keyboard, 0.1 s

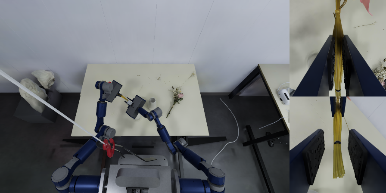R -141 1012 500, -56 51 65, 54 -37 76, 27. L -206 1018 552, 26 93 27, 54 -37 76, 7. Camera 1235, 0 88 47, 100 0 0

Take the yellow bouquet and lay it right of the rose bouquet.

R> a1 f2 w2 x7 L> x7
